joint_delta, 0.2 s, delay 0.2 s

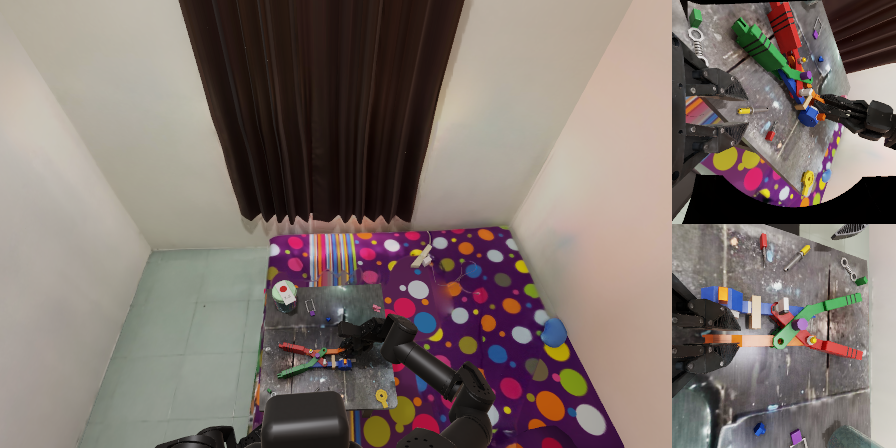R joints -45 -46 64 -97 -10 31 57, 437 -102 38, -3 50 -87, 100 5 0, 16. L joints 9 62 -57 -134 31 15 25, 240 45 52, 60 -57 -56, -69 -73 0, 30. Camera -40 -46 1335, 65 -2 -76, 0 -100 2

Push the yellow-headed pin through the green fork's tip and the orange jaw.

R500500500500500500500484 L488466497539490499484501
